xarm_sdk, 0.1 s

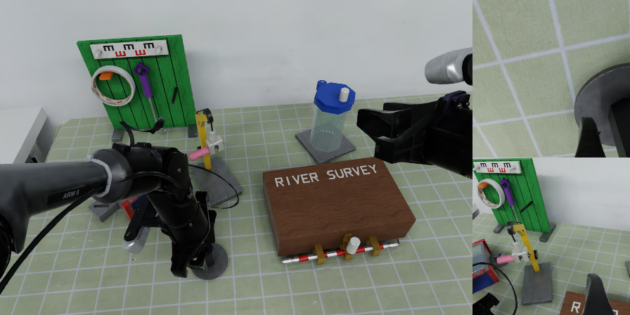R 319 -126 310, 80 48 -36, 44 -88 -20, 37. L 285 116 38, -5 -16 -99, 98 -20 -1, 48. Camera 18 34 588, 66 3 -75, -1 -100 -5
right.set_servo_cartesian([319.1, -125.8, 310.3, -151.3, -65.8, 0.1])
right.set_gripper_position(319)
left.set_servo_cartesian([285.4, 115.7, 37.9, -179.3, 9.7, 78.5])
left.set_gripper_position(407)

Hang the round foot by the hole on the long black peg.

right.set_servo_cartesian([319.1, -125.7, 310.5, -151.2, -65.9, 0.1])
right.set_gripper_position(327)
left.set_servo_cartesian([284.7, 111.9, 36.2, -179.8, 10.2, 77.8])
left.set_gripper_position(413)
